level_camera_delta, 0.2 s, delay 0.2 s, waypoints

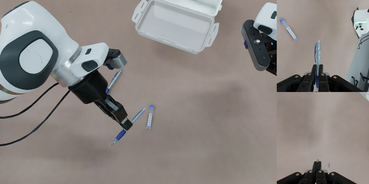R 363 683 417, 3 99 14, -22 -14 97, 2. L -23 660 226, 58 70 -42, 48 -71 -52, 8. Camera 799, 1 90 43, 100 -1 0

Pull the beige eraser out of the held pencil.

R556534522486504503499 L486513511517510517492
